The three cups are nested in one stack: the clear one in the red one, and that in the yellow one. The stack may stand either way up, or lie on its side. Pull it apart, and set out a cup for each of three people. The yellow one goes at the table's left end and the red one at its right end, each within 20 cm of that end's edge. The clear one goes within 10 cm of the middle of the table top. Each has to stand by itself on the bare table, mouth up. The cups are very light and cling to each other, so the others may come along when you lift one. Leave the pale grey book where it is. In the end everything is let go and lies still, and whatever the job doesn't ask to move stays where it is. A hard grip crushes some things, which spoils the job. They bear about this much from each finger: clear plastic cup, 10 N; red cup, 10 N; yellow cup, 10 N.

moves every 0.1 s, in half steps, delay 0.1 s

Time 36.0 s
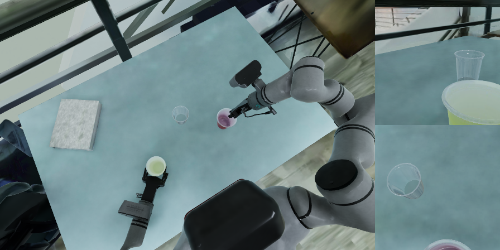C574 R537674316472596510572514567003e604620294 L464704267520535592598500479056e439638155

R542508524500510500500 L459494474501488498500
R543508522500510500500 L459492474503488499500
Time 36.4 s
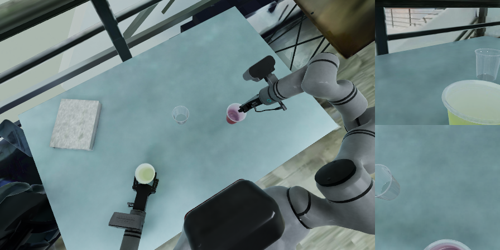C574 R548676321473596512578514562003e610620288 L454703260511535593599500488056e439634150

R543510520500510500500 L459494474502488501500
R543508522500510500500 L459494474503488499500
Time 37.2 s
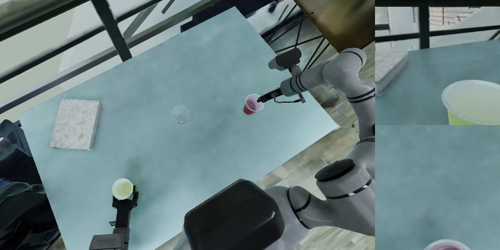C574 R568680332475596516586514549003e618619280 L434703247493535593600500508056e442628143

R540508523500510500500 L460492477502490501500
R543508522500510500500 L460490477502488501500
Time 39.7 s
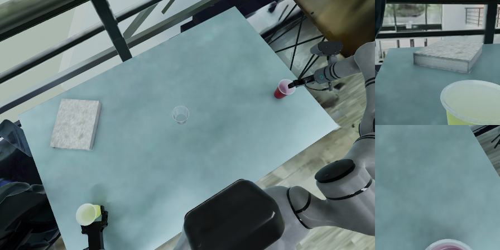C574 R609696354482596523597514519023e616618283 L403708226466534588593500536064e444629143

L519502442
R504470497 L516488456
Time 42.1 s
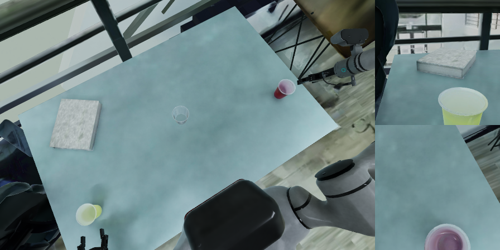C574 R612676349482596523597514519063e622608279 L410695209466534588593500536064e448615133

done
